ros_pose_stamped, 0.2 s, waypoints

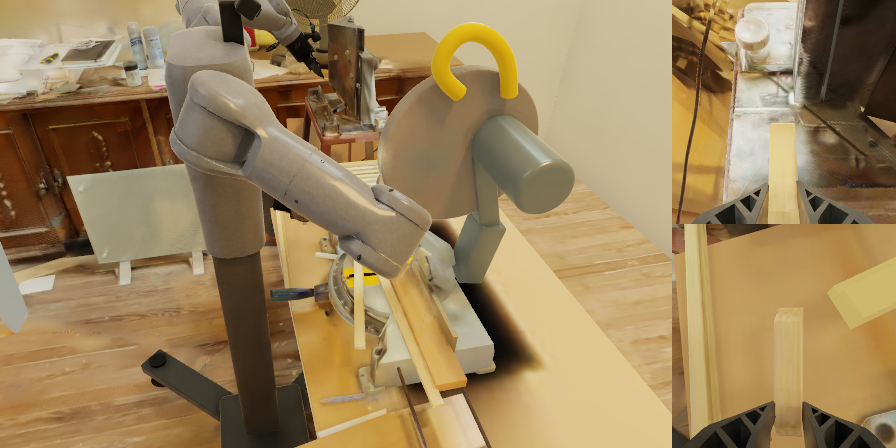R 158 98 77, 8 61 -79, 96 -26 -10, 10. L 312 699 206, 58 0 -82, 0 -100 0, 11. Camera 24 -890 793, 17 79 -59, 98 -21 0
right_pose: {position: {x: 0.1579, y: 0.0983, z: 0.0770}, orientation: {x: -0.760, y: -0.561, z: -0.228, w: 0.235}}
right_gripper: {position: 0.0102}
left_pose: {position: {x: 0.3120, y: 0.6985, z: 0.2060}, orientation: {x: 0.953, y: 0.001, z: 0.303, w: 0.002}}
left_gripper: {position: 0.0109}

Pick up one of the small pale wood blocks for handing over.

right_pose: {position: {x: 0.1724, y: 0.0706, z: 0.0870}, orientation: {x: -0.724, y: -0.588, z: -0.273, w: 0.237}}
right_gripper: {position: 0.0000}
left_pose: {position: {x: 0.3118, y: 0.6989, z: 0.2068}, orientation: {x: 0.953, y: 0.001, z: 0.303, w: 0.001}}
left_gripper: {position: 0.0000}
